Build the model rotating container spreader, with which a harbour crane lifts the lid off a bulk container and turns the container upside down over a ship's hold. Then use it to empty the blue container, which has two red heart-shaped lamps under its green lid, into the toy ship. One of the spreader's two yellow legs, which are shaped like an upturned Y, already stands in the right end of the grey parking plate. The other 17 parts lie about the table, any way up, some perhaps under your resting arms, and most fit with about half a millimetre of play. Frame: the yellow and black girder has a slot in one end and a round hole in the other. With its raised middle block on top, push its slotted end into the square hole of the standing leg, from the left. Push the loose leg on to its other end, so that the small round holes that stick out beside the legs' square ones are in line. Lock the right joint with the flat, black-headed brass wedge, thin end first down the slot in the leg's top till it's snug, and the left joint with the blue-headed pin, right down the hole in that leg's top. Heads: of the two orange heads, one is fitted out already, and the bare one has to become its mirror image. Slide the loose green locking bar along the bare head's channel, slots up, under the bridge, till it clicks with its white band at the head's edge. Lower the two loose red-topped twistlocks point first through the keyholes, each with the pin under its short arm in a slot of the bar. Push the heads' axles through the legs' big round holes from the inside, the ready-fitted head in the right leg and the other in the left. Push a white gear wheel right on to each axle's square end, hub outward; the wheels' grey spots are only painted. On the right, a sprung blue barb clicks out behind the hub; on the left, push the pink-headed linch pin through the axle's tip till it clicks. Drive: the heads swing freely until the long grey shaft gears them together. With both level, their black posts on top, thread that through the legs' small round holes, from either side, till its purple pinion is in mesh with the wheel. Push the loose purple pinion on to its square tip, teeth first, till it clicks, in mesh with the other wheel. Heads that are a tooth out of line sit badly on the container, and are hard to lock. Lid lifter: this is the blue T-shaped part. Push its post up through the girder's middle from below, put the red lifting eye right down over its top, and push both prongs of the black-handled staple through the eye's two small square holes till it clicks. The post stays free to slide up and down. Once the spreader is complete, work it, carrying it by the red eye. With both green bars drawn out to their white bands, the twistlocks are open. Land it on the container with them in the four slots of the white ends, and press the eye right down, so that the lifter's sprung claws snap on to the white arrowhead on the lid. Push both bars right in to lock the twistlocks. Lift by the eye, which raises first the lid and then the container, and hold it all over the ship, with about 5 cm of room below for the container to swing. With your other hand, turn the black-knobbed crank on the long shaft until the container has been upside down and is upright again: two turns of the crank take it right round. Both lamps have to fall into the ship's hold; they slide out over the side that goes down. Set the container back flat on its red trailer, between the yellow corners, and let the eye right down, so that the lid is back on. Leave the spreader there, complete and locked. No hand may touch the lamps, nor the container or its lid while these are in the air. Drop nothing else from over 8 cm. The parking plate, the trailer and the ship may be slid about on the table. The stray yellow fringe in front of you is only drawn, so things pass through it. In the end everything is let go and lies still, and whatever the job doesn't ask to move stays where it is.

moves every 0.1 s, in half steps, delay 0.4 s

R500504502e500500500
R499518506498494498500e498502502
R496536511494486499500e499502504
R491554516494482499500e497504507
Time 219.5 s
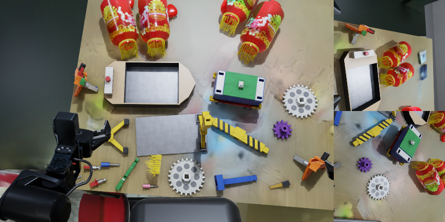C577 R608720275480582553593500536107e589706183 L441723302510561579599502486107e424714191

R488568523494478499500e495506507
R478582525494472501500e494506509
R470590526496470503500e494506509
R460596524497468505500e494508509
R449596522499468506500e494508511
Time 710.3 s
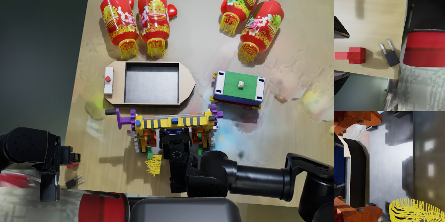C577 R500762301496574568400500494050e584704245 L415770276500600500400500498053e373655237

L498536498
L498534498
L500524498
L500516498
L500512500
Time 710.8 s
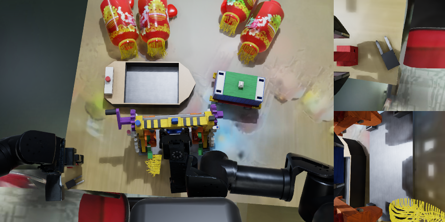C577 R500762301496574568400500494050e584704245 L415781276500600500400500498053e376660242

L500510500
L498506500500500500460
L498502500500500500460
L500500502500500500460
L500500500500500500467
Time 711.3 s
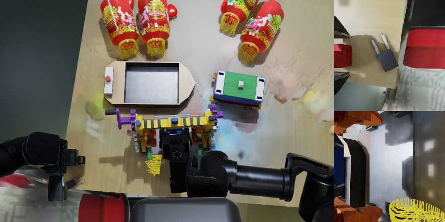C577 R500762301496574568400500494050e584704245 L415786276500600500400500498053e378662245

L500500500500500500467
L500500500500500500467
L500490500
L500480500
L498464502
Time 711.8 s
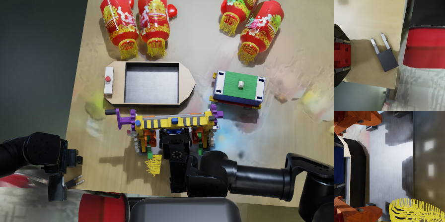C577 R500762301496574568400500494050e584704245 L415787276500600500400500498034e378662245

L499452506
L500446508
L502446508
L502468508
L502488508
L499496504
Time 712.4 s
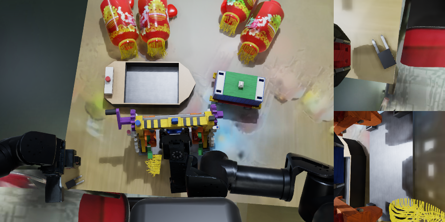C577 R500762301496574568400500494050e584704245 L415780275499600499400499498034e376660242

L498496502
L500498502
L501498504
L501498504
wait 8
L504478501
L511454502
L533426512
L554410518
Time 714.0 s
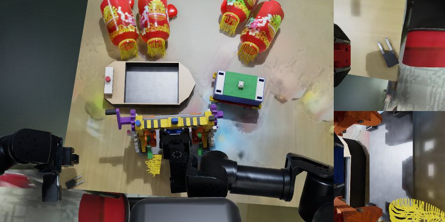C577 R500762301496574568400500494050e584704245 L415775276500600500400500498034e374657239

L570406525
L572408525
L578414526
L583418529504500497490
L587424528e518498541
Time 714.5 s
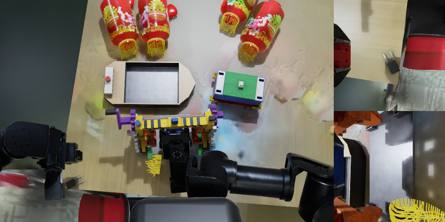C577 R500762301496574568400500494050e584704245 L423759277499600499400499497034e373653238

L587426528e526500548
L594432524502500498490
L595434526
L582444525
L569456521
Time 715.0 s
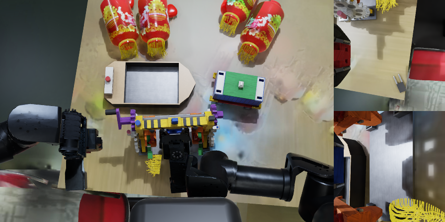C577 R500762301496574568400500494050e584704245 L440740283499600499400499496034e375650244

L563464518502500500490
L541476514
L541478514
L552474516
L567468520502498500490e547506544
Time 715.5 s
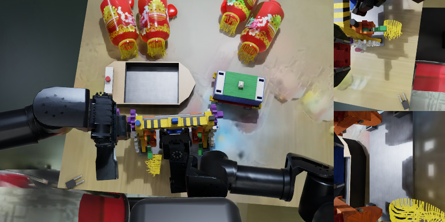C577 R500762301496574568400500494050e584704245 L462725288500600499400500496034e385648260

L543480514e532508526
L547488509
L558488515
L571482519
L543488512
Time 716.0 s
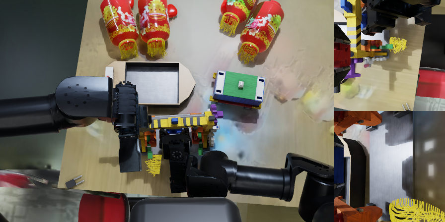C577 R500762301496574568400500494050e584704245 L474718292500600501400500495034e394647268

L543498514
L554506516
L558508513
L543516510
L530522508498498500490
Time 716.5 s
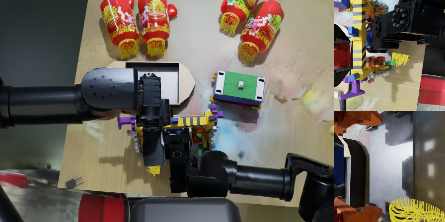C577 R500762301496574568400500494050e584704245 L488715296501600501400501495034e405648276

L524524506
L515526503
L506524501
L502522500
L502516500
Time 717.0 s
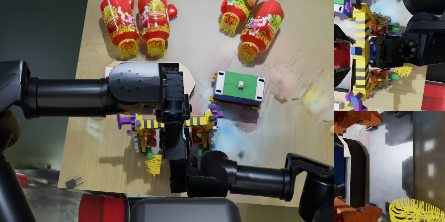C577 R500762301496574568400500494050e584704245 L499718299500600500400500495034e415649281

L500514500
L500514500
L500516498
L500516498
L500514498
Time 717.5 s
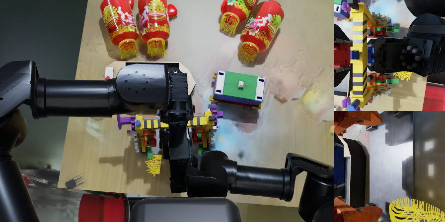C577 R500762301496574568400500494050e584704245 L500722299500600500400500494034e418651282

L500508498
L500504498
hold
hold
hold
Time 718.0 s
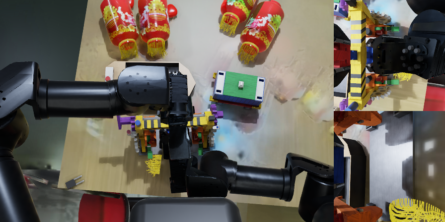C577 R500762301496574568400500494050e584704245 L500724299500600500400500494034e418653282

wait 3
L500508502
L501512504
L500514502496500501490
L500508500
L500506500
L502506500
L502508498
L500508498
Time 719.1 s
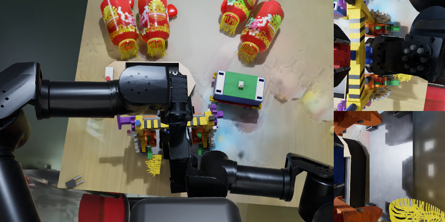C577 R500762301496574568400500494050e584704245 L500727300500600499400500494034e419654282

L500508500
L500506500
hold
hold
hold
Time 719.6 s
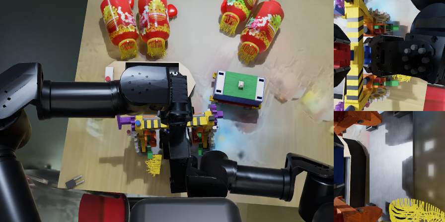C577 R500762301496574568400500494050e584704245 L500728299500600498400500494034e419654282

hold
L500504500
L500506500502500500490
L500510500
L500512498
L500508500
L500508500
L500510500
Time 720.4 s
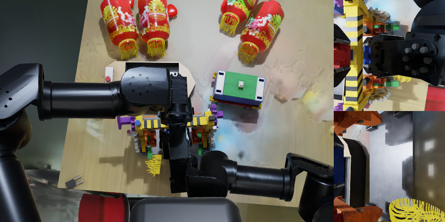C577 R500762301496574568400500494050e584704245 L500730300500600499400500494034e419655282

L500510500
L500510500
L500512500
L500508500
L500504498
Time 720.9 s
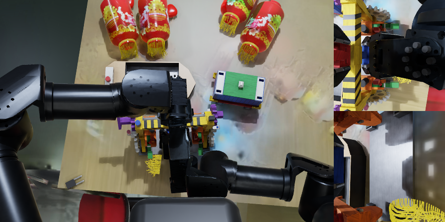C577 R500762301496574568400500494050e584704245 L500732299500600499400500494034e419656282

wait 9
L500502500500500500516
L500502500500500500516
L500502498500500500514
R502504502
R502504502
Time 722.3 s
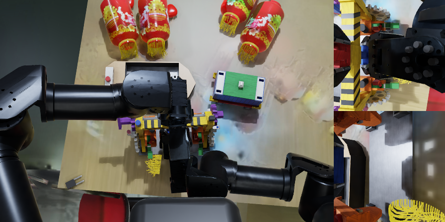C577 R500763301496574567400500494050e584704245 L501733300500600500400500494034e419657282

R502504502
R502502500
L500494502
L500486502
L500482502
L501480504
L501464504
L501448504
